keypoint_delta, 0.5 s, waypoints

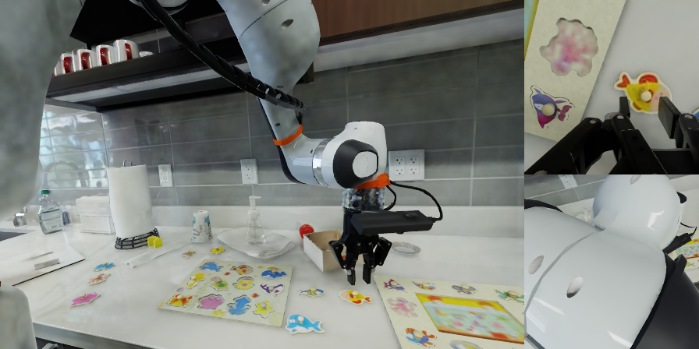R 201 302 456, -4 100 1, -99 -4 -10, 30. Camera 352, -1 11 99, 100 7 0

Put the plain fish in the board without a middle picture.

R485519504514500493504503496
